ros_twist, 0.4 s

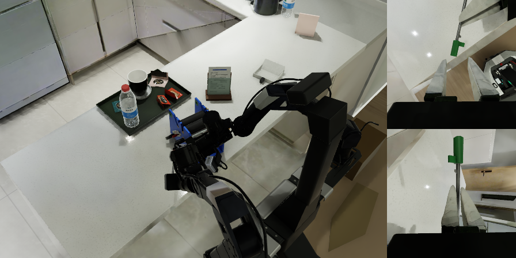R 325 206 152, 28 90 -34, 29 25 92, 6. L 244 265 209, 59 -16 -79, -52 -83 -22, 35. Camera -235 649 1148, 48 -45 -75, -69 -73 0

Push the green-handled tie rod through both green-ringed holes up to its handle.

right_twist: {linear: {x: 0.010, y: -0.004, z: 0.130}, angular: {x: 0.03, y: 0.30, z: -0.43}}
right_gripper: {position: 0.000}
left_twist: {linear: {x: 0.002, y: 0.003, z: 0.017}, angular: {x: -0.53, y: 0.06, z: 0.44}}
left_gripper: {position: 0.036}
